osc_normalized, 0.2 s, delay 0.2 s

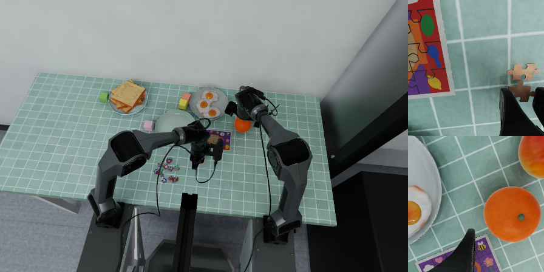R 404 -168 101, 23 -10 -97, -40 -92 0, 99. L 240 3 26, 1 0 -100, -99 12 -1, 24. Camera -153 -37 979, 46 3 -89, 9 -100 2

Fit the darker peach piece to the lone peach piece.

[0.000, 0.000, 0.000, 0.000, 0.000, 0.000, -1.00, -0.018, 0.007, -0.024, 0.000, 0.000, 0.000, 0.57]
